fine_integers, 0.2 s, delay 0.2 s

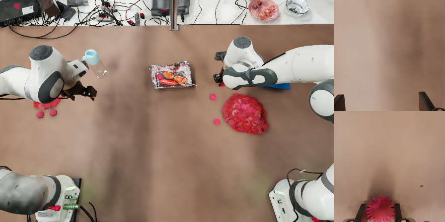R 575 -272 12, 0 0 -100, 12 -99 0, 34. L 400 416 181, 0 0 -100, 1 -100 0, 87. Camera -2 4 1070, 36 3 -93, 2 -100 -2
57499,-27171,1219,31321,1818,0,3440,39990,41592,18138,-31387,-220,-26,8727

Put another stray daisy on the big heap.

53382,-30058,6533,31327,1839,7,29,40000,41584,18150,-31386,-218,-21,8791
